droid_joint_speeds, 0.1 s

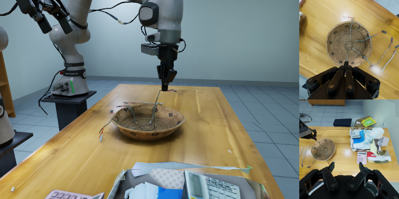R joints -2 -64 -9 -164 -7 126 -6, 342 -362 387, 44 -2 -90, 0 -100 2, 89. L joints -18 29 -13 -97 4 124 115, 568 -30 172, -6 -2 -100, -52 85 1, 4. Camera 646 -858 391, -16 94 -31, 99 17 0

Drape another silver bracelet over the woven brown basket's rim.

[0.00, 0.00, 0.00, 0.00, 0.00, 0.00, 0.00, 0.00, 0.07, 0.30, 0.01, 0.33, 0.04, -0.07, 0.25, 1.00]
